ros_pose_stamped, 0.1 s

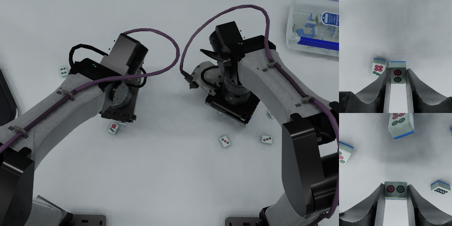R 252 -175 46, -5 -3 -100, 86 -51 -3, 23. L 253 100 47, 23 -5 -97, -18 -98 1, 16. Camera -10 -15 860, 32 1 -95, 2 -100 -1
right_pose: {position: {x: 0.2520, y: -0.1755, z: 0.0462}, orientation: {x: 0.869, y: 0.493, z: -0.032, w: 0.001}}
right_gripper: {position: 0.0225}
left_pose: {position: {x: 0.2528, y: 0.1003, z: 0.0468}, orientation: {x: 0.989, y: -0.090, z: 0.120, w: 0.016}}
left_gripper: {position: 0.0158}

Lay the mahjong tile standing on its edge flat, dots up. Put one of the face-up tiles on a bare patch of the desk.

right_pose: {position: {x: 0.2764, y: -0.1607, z: 0.0640}, orientation: {x: 0.844, y: 0.515, z: 0.138, w: -0.066}}
right_gripper: {position: 0.0160}
left_pose: {position: {x: 0.2740, y: 0.0309, z: 0.0546}, orientation: {x: 0.990, y: 0.003, z: 0.143, w: 0.015}}
left_gripper: {position: 0.0089}
